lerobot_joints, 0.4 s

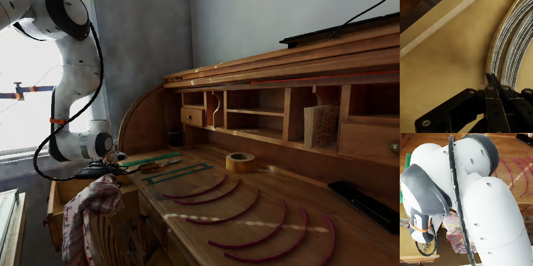R joints 34 48 -1 -134 -26 182 9, 343 271 -116, -1 1 -100, -77 64 1, 1. Camera 195 -562 316, 60 77 -20, 79 -62 -4
{"j1.pos": 33.8, "j2.pos": 47.8, "j3.pos": -1.4, "j4.pos": -133.8, "j5.pos": -25.7, "j6.pos": 181.9, "j7.pos": 8.7, "grip.pos": 2}

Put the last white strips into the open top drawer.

{"j1.pos": 35.9, "j2.pos": 51.4, "j3.pos": -2.7, "j4.pos": -131.2, "j5.pos": -25.2, "j6.pos": 183.8, "j7.pos": 9.6, "grip.pos": 0}
